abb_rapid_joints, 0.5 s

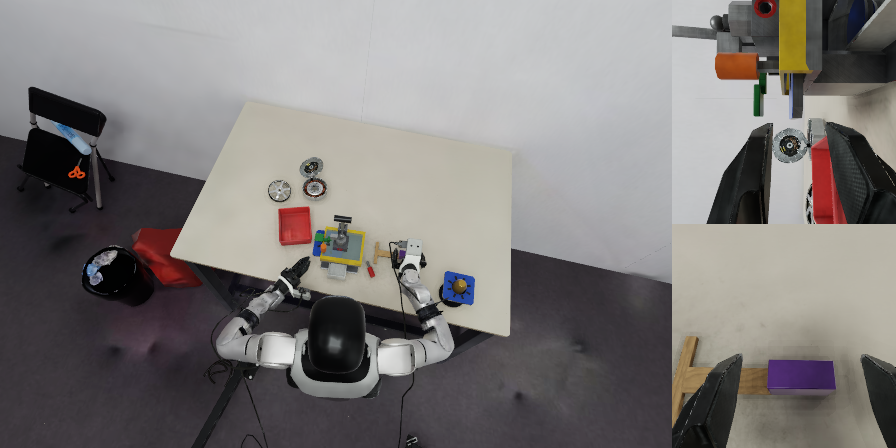R joints -21 -49 23 -4 68 27 -33, 383 -223 60, 87 -8 -49, -8 -100 1, 74. L joints -11 53 -39 4 46 -12 29, 316 110 78, 79 -62 1, 0 0 -100, 30. Camera -149 8 1193, 48 1 -88, 6 -100 2
T_ROB_R: MoveAbsJ [-21.2,-49.4,23.2,-3.9,67.7,27.4,-33.1], vmax, fine, tool0;
T_ROB_R: g_MoveTo 74.4;
T_ROB_L: MoveAbsJ [-10.9,52.6,-38.9,3.8,46.0,-12.3,28.8], vmax, fine, tool0;
T_ROB_L: g_MoveTo 29.8;

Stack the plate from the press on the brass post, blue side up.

T_ROB_R: MoveAbsJ [-21.4,-50.7,20.9,-7.2,71.9,30.5,-36.3], vmax, fine, tool0;
T_ROB_R: g_MoveTo 75.1;
T_ROB_L: MoveAbsJ [-10.9,52.7,-38.9,4.1,46.1,-12.5,29.0], vmax, fine, tool0;
T_ROB_L: g_MoveTo 28.5;
